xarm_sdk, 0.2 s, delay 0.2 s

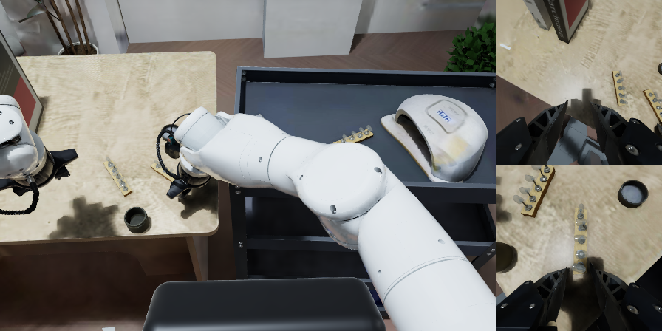R 526 140 12, 21 27 -94, 78 -62 0, 32. L 459 392 133, 30 17 -94, 49 -87 0, 34. Camera 4 12 832, 58 -2 -82, -2 -100 1
right.set_servo_cartesian([526.3, 139.8, 11.8, -179.9, -20.2, 51.5])
right.set_gripper_position(351)
left.set_servo_cartesian([458.7, 391.9, 132.7, 180.0, -20.4, 29.1])
left.set_gripper_position(367)

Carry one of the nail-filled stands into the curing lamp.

right.set_servo_cartesian([526.3, 139.3, 12.1, -179.8, -19.7, 51.4])
right.set_gripper_position(0)
left.set_servo_cartesian([458.7, 391.8, 132.7, 180.0, -20.4, 29.1])
left.set_gripper_position(374)
